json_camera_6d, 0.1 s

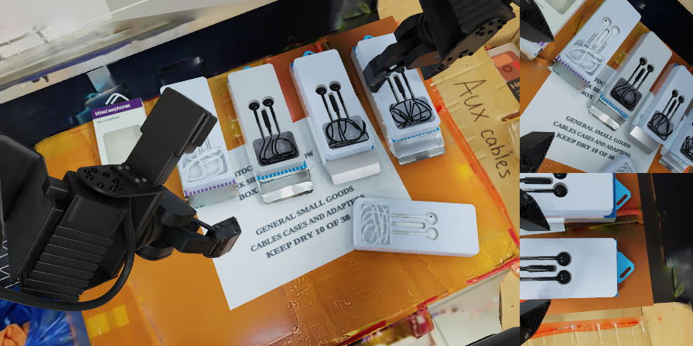R 217 -146 741, -5 20 98, 96 -25 10, 79. L -74 34 594, 27 -4 96, 81 55 -20, 99. Camera 698, 0 -35 -94
{"right": {"position": [0.217, -0.146, 0.741], "rotation": [-0.269, -0.946, 0.181, 0.962, -0.254, 0.101], "gripper": 0.079}, "left": {"position": [-0.074, 0.034, 0.594], "rotation": [0.520, -0.834, -0.185, 0.810, 0.551, -0.203], "gripper": 0.099}}

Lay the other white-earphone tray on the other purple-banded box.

{"right": {"position": [0.217, -0.148, 0.728], "rotation": [-0.286, -0.943, 0.170, 0.957, -0.271, 0.106], "gripper": 0.084}, "left": {"position": [-0.048, 0.040, 0.602], "rotation": [0.581, -0.783, -0.222, 0.747, 0.621, -0.236], "gripper": 0.095}}
